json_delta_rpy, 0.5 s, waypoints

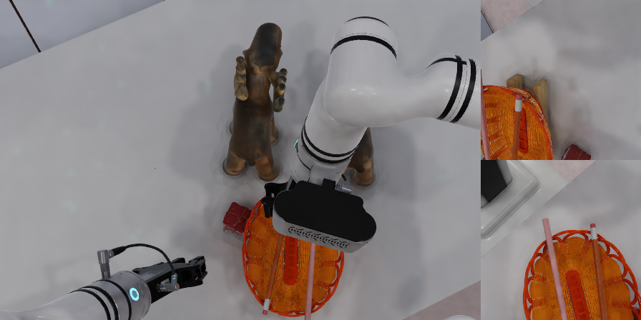R 304 -82 122, -8 20 -98, 66 74 9, 26. L 317 54 107, 17 -53 -83, 43 80 -42, 22. Camera 141 74 1002, 29 -15 -95, -46 -89 0

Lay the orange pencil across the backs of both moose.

{"right": {"position": {"x": -0.7, "y": 10.3, "z": -8.3}, "rotation": {"roll": -2.3, "pitch": 2.4, "yaw": 4.7}, "grip": 0.40}, "left": {"position": {"x": -0.1, "y": 0.0, "z": -0.1}, "grip": 0.37}}
